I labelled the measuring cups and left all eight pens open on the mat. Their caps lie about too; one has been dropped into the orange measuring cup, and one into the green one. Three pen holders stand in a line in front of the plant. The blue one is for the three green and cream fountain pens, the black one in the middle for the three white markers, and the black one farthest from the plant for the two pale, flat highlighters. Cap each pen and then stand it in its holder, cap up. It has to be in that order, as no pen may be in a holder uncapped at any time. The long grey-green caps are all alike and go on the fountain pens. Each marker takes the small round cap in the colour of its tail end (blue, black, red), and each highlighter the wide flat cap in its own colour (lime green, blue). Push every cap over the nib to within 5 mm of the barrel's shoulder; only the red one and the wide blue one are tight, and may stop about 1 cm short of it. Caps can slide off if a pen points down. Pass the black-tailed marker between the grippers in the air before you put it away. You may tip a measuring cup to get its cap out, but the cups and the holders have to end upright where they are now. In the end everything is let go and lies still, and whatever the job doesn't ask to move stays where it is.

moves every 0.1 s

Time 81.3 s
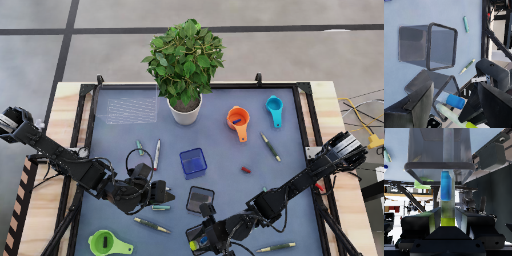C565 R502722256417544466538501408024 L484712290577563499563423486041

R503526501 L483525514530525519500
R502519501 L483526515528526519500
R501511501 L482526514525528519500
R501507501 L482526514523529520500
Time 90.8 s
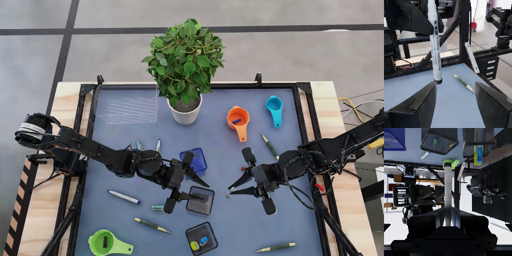C565 R527693290409533474528501404010 L509703290591520464462504408035

L437513480518516523500
L438518478520518524500
L439524476521519523500
L440528476522520522500
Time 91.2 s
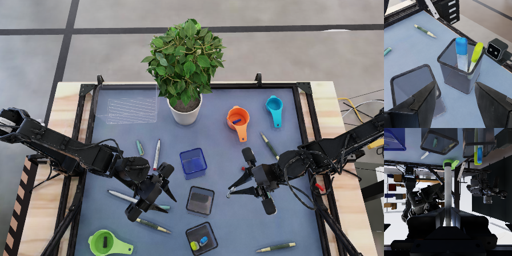C565 R527693290409533474528501404010 L483711281567559454437511423035

L440532476522521521495
L441532477523521520495
L441531476523522519495
L441531477524523519500
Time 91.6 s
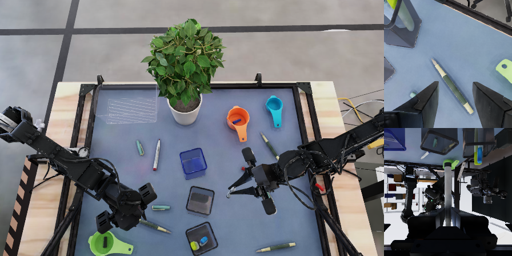C565 R527693290409533474528501404010 L459724271533587463414511450031

L440532477524523518500
L441531477524524517500
L447527480522522515500
L454524483520519513500
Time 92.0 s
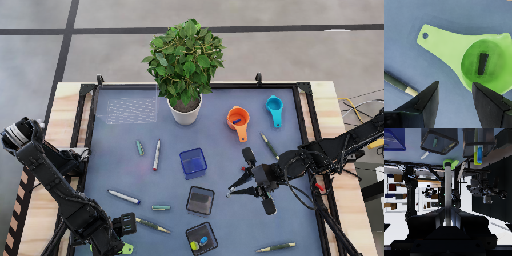C565 R527693290409533474528501404010 L436736263503599488402500482030

L468516487514513509500
L477511491510509506500
L489506495505504503500
L496502498
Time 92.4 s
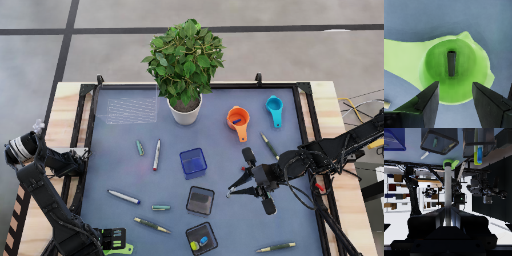C565 R527693290409533474528501404010 L428740260494600500400494493030

hold
hold
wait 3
L500504500
L500506499
